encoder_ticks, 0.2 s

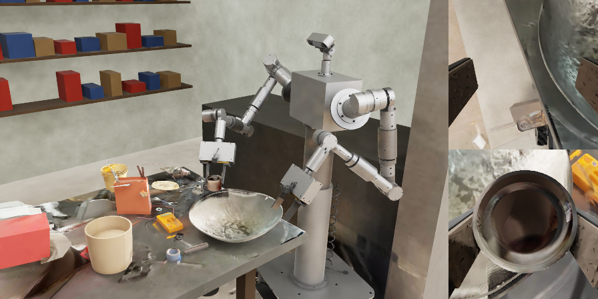R joints 143 -111 -94 -74 27 82 -20, 504 78 154, 29 52 -80, 87 -50 -1, 57. L joints 93 112 -86 -135 7 93 -12, 377 438 167, 58 -1 -82, 0 -100 1, 78. Camera 1018 1616 884, -32 -88 -34, -94 34 0
3680,787,981,1204,2350,2984,1826,57,3104,3325,1066,507,2123,3108,1910,78

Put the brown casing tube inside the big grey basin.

3731,739,938,1347,2314,2868,1884,40,3108,3325,1064,507,2121,3105,1912,78
